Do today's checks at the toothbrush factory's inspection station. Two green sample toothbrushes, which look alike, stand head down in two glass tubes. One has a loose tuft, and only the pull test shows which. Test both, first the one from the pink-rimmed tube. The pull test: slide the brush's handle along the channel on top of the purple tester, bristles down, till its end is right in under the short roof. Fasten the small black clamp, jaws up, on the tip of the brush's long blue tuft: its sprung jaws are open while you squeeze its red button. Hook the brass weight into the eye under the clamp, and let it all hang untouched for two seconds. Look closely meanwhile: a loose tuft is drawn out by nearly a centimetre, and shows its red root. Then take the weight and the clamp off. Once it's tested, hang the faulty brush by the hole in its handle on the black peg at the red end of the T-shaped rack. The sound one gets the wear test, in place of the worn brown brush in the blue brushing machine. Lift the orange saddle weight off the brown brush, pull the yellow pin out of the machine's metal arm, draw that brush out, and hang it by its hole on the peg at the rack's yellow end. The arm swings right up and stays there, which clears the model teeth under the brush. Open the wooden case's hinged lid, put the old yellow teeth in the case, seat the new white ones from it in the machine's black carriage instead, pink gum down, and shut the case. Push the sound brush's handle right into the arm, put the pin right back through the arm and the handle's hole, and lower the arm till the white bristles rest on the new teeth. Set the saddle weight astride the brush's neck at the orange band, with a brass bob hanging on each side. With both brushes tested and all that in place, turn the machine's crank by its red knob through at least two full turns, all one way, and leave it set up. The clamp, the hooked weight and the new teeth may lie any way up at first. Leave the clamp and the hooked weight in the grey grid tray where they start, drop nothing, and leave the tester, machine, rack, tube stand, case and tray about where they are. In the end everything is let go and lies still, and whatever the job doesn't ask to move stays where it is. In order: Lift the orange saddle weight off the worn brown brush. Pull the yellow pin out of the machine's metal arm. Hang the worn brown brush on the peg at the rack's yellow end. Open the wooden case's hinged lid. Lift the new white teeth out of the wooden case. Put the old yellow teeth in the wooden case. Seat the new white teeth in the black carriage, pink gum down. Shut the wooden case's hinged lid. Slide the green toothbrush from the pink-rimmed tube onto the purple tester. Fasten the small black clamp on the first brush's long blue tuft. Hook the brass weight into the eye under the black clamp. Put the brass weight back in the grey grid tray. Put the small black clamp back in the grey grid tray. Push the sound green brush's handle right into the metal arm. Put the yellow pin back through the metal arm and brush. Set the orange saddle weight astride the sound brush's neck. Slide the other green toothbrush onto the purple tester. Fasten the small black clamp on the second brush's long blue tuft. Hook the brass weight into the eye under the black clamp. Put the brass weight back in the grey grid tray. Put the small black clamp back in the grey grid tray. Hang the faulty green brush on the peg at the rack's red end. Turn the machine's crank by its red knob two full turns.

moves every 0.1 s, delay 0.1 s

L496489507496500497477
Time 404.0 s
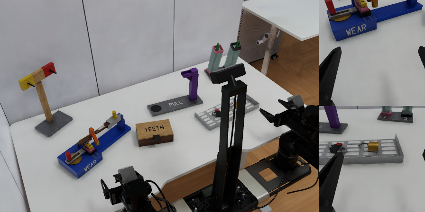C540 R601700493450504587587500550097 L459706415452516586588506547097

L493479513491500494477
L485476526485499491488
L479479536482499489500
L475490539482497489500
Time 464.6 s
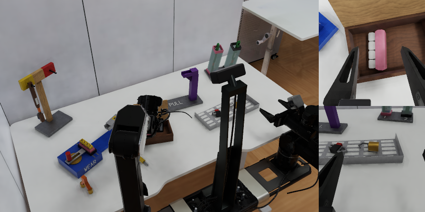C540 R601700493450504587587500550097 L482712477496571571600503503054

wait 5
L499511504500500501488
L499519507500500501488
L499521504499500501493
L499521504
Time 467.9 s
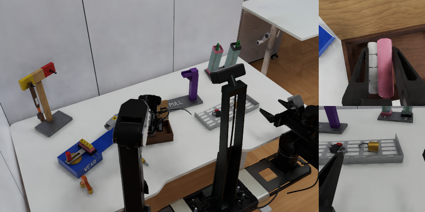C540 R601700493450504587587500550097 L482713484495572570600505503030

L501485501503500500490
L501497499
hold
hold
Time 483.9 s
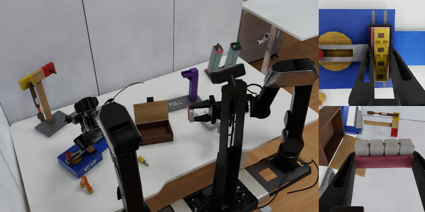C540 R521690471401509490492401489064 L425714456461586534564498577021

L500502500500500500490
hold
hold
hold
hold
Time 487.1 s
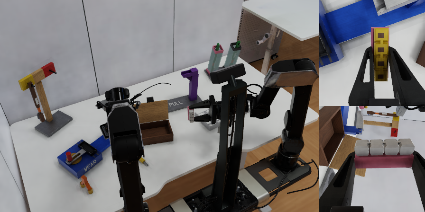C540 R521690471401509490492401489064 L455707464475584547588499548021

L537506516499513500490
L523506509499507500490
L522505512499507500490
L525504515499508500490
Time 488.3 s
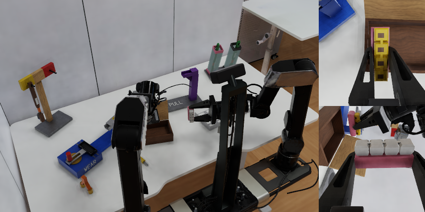C540 R521690471401509490492401489064 L477708477488584553597499524021

L508503505499502500490
L508502505499503500490
L507503504
L504503501
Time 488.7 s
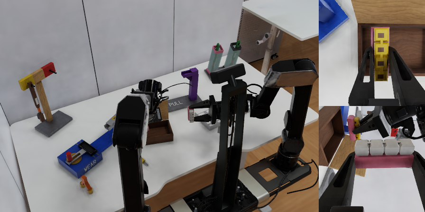C540 R521690471401509490492401489064 L479708479489584554598499521021

L503503500
L502503499
L502503499
L502503499
L502503499
L501503499
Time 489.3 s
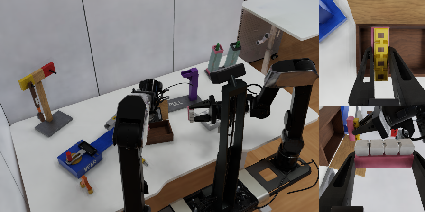C540 R521690471401509490492401489064 L480708479489584553598500521021

L501502499
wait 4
L499511499
L499520499499500500490
L498518498
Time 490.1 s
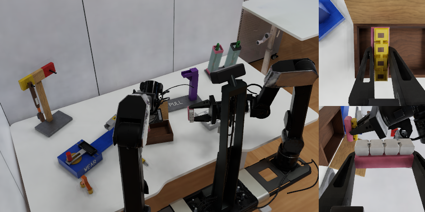C540 R521690471401509490492401489064 L480712479489584553598499520021

L499515499
L499513500
L499514499
L499509500
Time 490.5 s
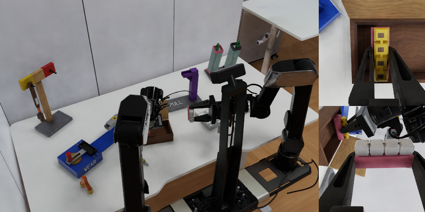C540 R521690471401509490492401489064 L480717479490584553598499520021

L499507500
L499506501
L499508500
L499508500
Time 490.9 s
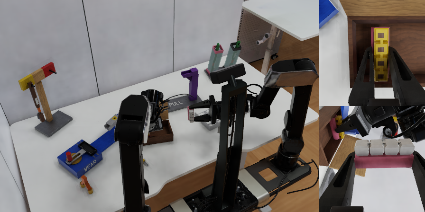C540 R521690471401509490492401489064 L480720479490585552598500520021

L499508500
L499506500
L499503500
hold
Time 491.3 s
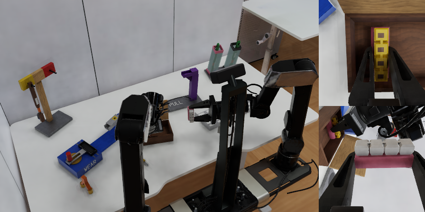C540 R521690471401509490492401489064 L480722479489585552598500520021

L499500501500500500514
L499500500500500500512
L499500500500500500507
hold
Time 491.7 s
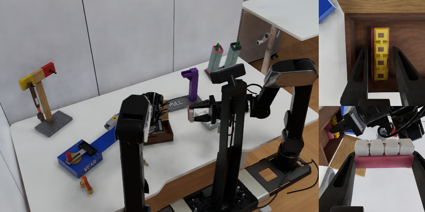C540 R521690471401509490492401489064 L480722479490585552598500520032

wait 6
R498500503494501499490 L501485501
R497500506488502498490 L502471501501500499500
R496500508485503498490 L503459502503500498513
R495499508483504498490 L504456501504501498513
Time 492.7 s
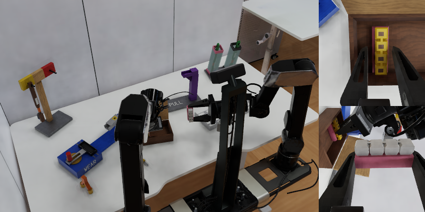C540 R520690472401509491490401503064 L480716478490586550598500520038

R496500506489502498490 L503470501503500499507
R497499505491502498490 L506472498503501497500
R497499506488503498490 L511468494503503495500
R497499505488502499490 L511465494504503494500
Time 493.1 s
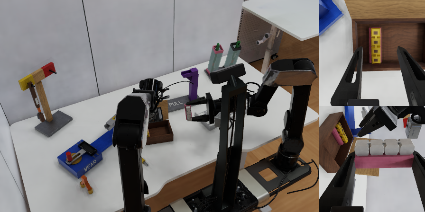C540 R519690473401511491488403519064 L482706477493585552598497518044

R496499506488502499490 L512462494505504494500
R496500506487503498490 L513462492504504494500
R496499506488503498490 L512464493504504494500
R496499506486503498490 L512464493504504494500
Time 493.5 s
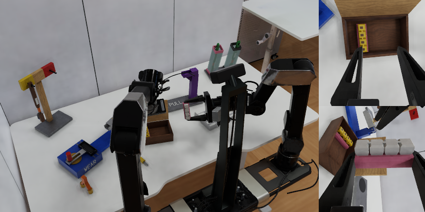C540 R517690475401512493486408537064 L486694475503584555598488513044

R495499508483503497490 L512464492504504493500
R495499509482503497490 L509475495503502496500
R495499509481504497490 L503488498
R494499508481504497490 L502497499
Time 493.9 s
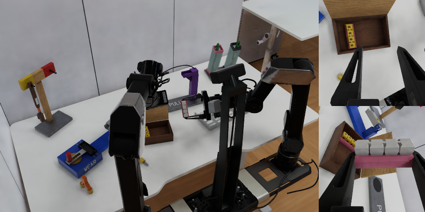C540 R515690478401515494485423562064 L490683472511581558598481508044

R493499507482504497490
R492499506482503497490
R490500506482503497490
R488501504482504497490
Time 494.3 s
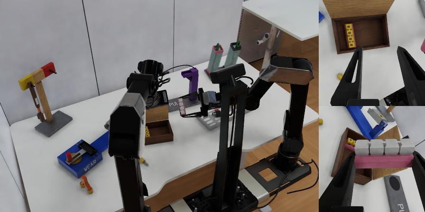C540 R512690480402517494485444582064 L490683472511581558598481508044

R486502501482504497490
R483502499481503497490
R481502498481503497490
R479502497482503497490
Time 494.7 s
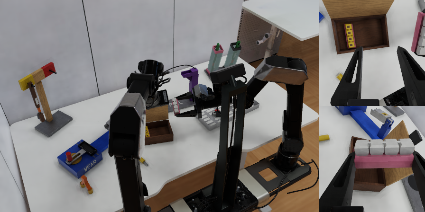C540 R506690480402520494488470595064 L490683472511581558598481508044

R477503496482503498490
R477503495484503498490
R480504495487502498490
R483502495490501498490
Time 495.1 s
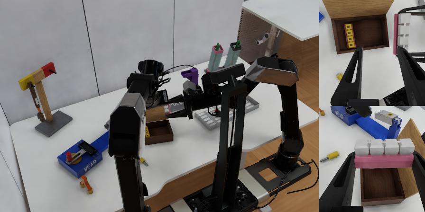C540 R498691478403522493491491599064 L490683472511581558598481508044

R489501498493501499490
R491501498495501499490
R492501498495501499490
R492500497495501499490
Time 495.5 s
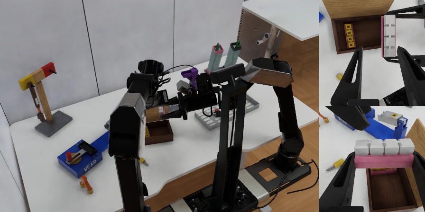C540 R494692477403523492492503600064 L490683472511581558598481508044

R492501498496501500490
R492501498496501500490
R492501498495501499490
R495500498497501500490
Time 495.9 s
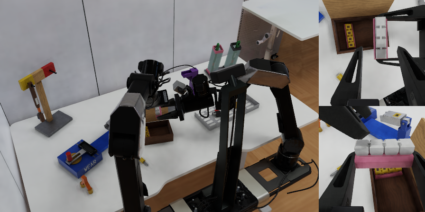C540 R491693476403523492494509599064 L490683472511581558598481508044

R498499499
hold
hold
hold
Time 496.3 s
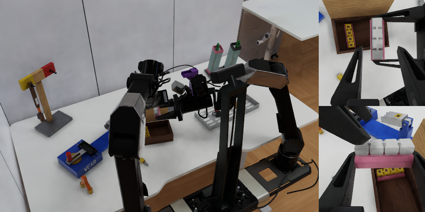C540 R490693476403523492494510599064 L490683472511581558598481508044

L500509503500500499500
L500515506500499499500
L499519505
L500517504498499499500
L499511502
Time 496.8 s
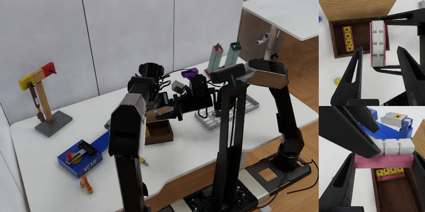C540 R490693476403523492494510599064 L490687474511580558598480509044

L499509503
L500508504
L500510504
L500510505
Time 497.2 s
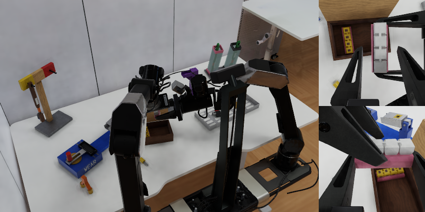C540 R490693476403523492494510599064 L491689475511580558597480509044

L500510504
L500510504
L500508502
L499505501
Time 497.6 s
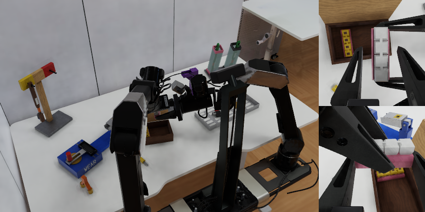C540 R490693476403523492494510599064 L491692477511581558598480509044

L499503500500500500466
L499502500500500500466
L499502500499500500480
L499502500499500500490
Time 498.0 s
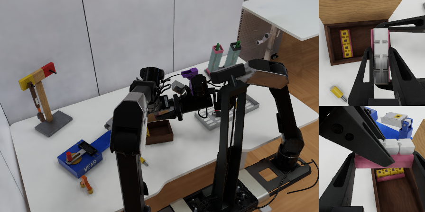C540 R490693476403523492494510599064 L491692477512581558597479509022

L499502500500500500490
L499502500500499500490
hold
hold
hold
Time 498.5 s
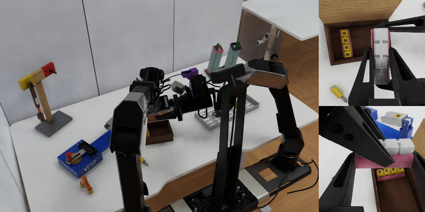C540 R490693476403523492494510599064 L491692477512581558597479509022

hold
R500500501500500500520
R500500501500500500519
R500500500500499499513
hold
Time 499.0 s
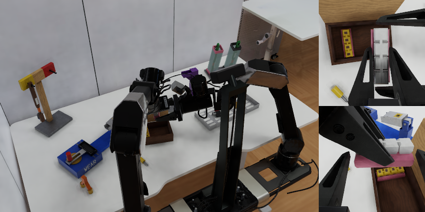C540 R490693476403523492494510599081 L491693477511581558597480510022

hold
hold
hold
R508498502
R514496503
